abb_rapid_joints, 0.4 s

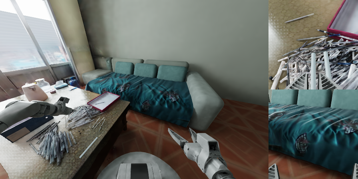R joints -128 4 7 -162 4 -16 6, 333 -257 133, 93 0 -37, 0 -100 0, 119. L joints 55 71 -7 -89 -58 48 -6, 591 599 55, 68 12 -72, -1 -99 -17, 16. Base. Camera 37 23 593, 87 0 -49, 0 -100 -1
T_ROB_R: MoveAbsJ [-128.3,3.6,7.2,-162.2,4.2,-15.9,5.6], vmax, fine, tool0;
T_ROB_R: g_MoveTo 119.0;
T_ROB_L: MoveAbsJ [54.6,71.2,-6.7,-88.9,-57.6,47.5,-5.5], vmax, fine, tool0;
T_ROB_L: g_MoveTo 15.7;
Set_base [0.0,0.0,0.0];

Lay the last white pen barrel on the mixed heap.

T_ROB_L: MoveAbsJ [58.3,73.0,-13.2,-91.4,-59.5,50.2,-5.3], vmax, fine, tool0;
T_ROB_L: g_MoveTo 16.2;
Set_base [-0.1,0.0,0.0];
